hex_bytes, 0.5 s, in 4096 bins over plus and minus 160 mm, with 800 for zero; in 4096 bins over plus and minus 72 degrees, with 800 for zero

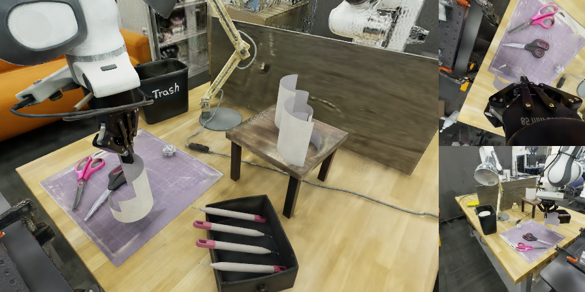R -186 337 408, 1 100 1, 19 -1 98, 3. Camera 486, 0 61 79, 100 1 0

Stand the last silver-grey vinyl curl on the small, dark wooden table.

74F8817458037FB790FF1
